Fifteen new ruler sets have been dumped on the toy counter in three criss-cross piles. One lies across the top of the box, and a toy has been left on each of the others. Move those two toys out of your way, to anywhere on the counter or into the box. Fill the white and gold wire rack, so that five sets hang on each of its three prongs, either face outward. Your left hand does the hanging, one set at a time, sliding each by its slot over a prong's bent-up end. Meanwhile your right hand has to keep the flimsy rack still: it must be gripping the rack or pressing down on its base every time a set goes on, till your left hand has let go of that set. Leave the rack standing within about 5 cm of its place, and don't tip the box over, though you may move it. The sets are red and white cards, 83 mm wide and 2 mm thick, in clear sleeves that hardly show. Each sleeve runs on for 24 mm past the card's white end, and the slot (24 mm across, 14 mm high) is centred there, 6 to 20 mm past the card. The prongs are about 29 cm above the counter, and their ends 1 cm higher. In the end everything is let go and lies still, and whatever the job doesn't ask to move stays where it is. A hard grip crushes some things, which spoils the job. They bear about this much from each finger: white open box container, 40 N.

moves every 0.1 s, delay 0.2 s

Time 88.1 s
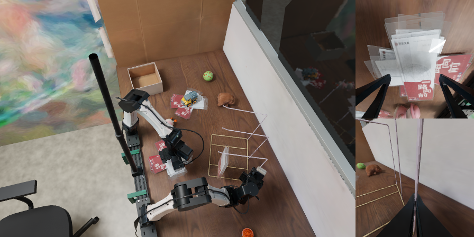C559 R593779346561516578578502438003 L489806370498600501407499463091

hold
hold
hold
hold
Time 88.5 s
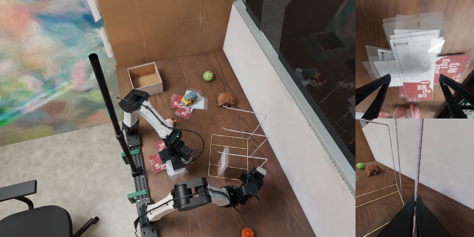C559 R593779346561516578578502438003 L489807369497600501407498464091

L498503501500496500500
L495507503500493500500
L493511505500491500500
L493511505501492500500
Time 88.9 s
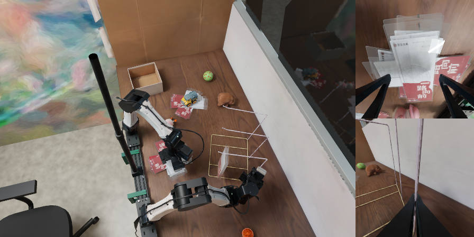C559 R593779346561516578578502438003 L488808369498600500408498461091

L496506503500494500500
L498505502500496499500
L499506502
L499505502
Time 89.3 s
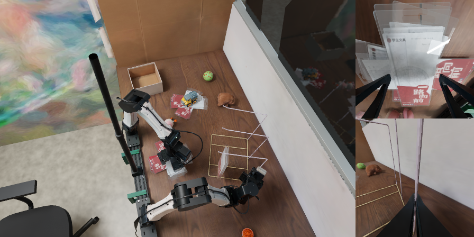C559 R593779346561516578578502438003 L487811370497600500410498456091

L499506502
L499508502
L498508502
L498505503
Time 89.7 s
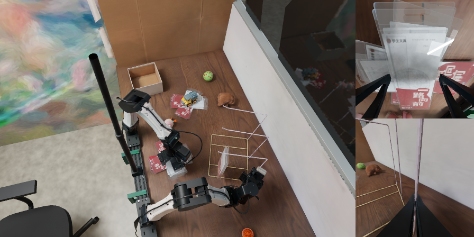C559 R593779346561516578578502438003 L487812370499600499411498455091

L498504503
L498504503
L498504503
L498504503
L498504503
L498504503
L498503503
L498503503
L498503503
L498502503
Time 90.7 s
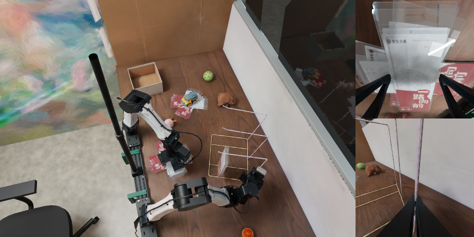C559 R593779346561516578578502438003 L487813370499600499411499454091

L498502503
L498502502
L498502502
L498502502
L498502502
L498502502
L498501502
L498502502
L498501501
L498502502
L498501501501500501483
L498501502501500501483
L499501501501500501491
L499501501501500501491
L499493501500500501491
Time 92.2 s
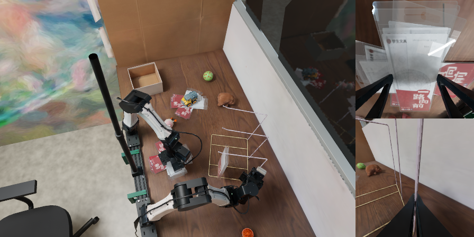C559 R593779346561516578578502438003 L487813370499600499411499454082

L499486501
L499473500
L502462498
L513453491492495493490
L526445482484491486490
L532441476478487481490
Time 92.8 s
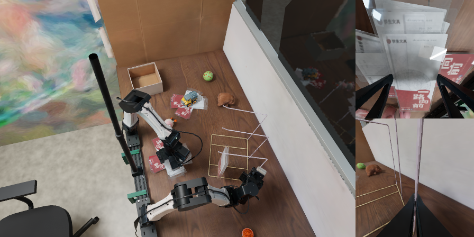C559 R593779346561516578578502438003 L482810373491599505412494454082

L533440477476485481490
L532444479476484481490
L529447481476484482490
L527450483477484482490
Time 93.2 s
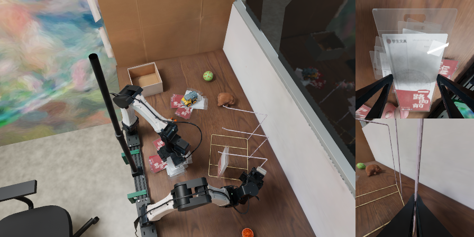C559 R593779346561516578578502438003 L489799368506599488417499444082

L523453487478485483490
L522456489479485483490
L521456490480485483490
L521456491481485482490
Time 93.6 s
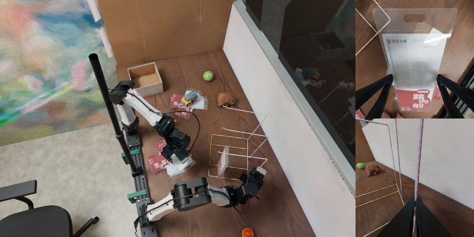C559 R593779346561516578578502438003 L497790364526592472426500432082

L522456492481484481490
L522457493482484481490
L521458494484484480490
L522459495485484479490
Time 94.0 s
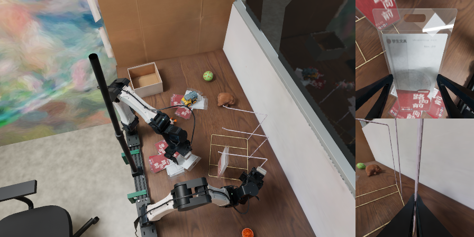C559 R593779346561516578578502438003 L503784360546580462437499422082

L521459495486484479490
L521459497486484478490
L521459498487484477490
L521460499488484477490
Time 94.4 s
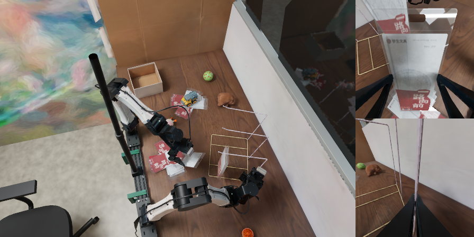C559 R593779346561516578578502438003 L509780358563567460447499415082

L522461500489483477490
L523465500490483477490
L523472502492483479490
L523475503493483479490
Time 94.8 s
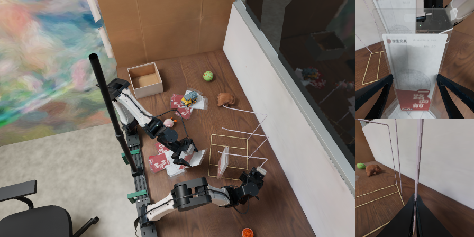C559 R593779346561516578578502438003 L516772354581544462458500409082

L523474503493483479490
L521475503495484480490
L519477504497485482490
L516478504499487484490
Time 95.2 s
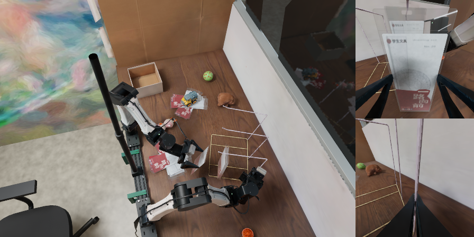C559 R593779346561516578578502438003 L524768352594519473473498404083

L511479503500490489490
L510477502499493492490
L511471500497496492490
L514468497496497491490
